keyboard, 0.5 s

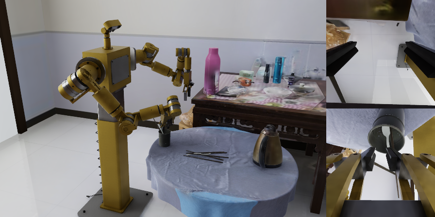R 14 792 1806, -10 74 66, -91 19 -36, 23. L 191 738 2237, 1 100 0, -33 0 -94, 91. Camera 920, 0 34 94, 100 0 0

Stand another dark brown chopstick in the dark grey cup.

R> d14 r14 s24 k1 l1 z11
